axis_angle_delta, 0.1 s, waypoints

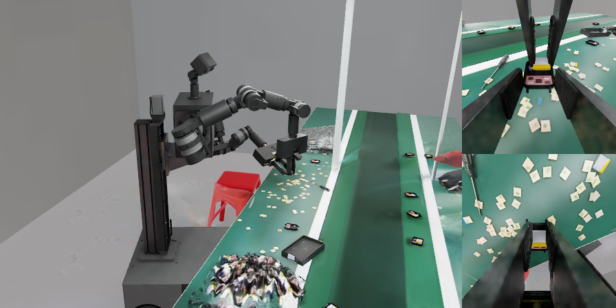R 519 -147 98, 0 0 -100, -79 -61 0, 15. L 500 -118 83, 56 -71 -43, -79 -62 0, 37. Base. Head -21 47. Camera 223 -1918 824, 1 94 -34, 100 -1 0

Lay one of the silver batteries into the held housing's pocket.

right position: 0.0 0.0 -0.2; rotation: 0.52 0.85 -0.04 0.3; gripper: 2.8
left position: -0.1 0.0 0.0; rotation: 0.24 -0.04 -0.97 0.1; gripper: 2.5
base: 0.0 0.0 0.0
head: 0.1 -0.1
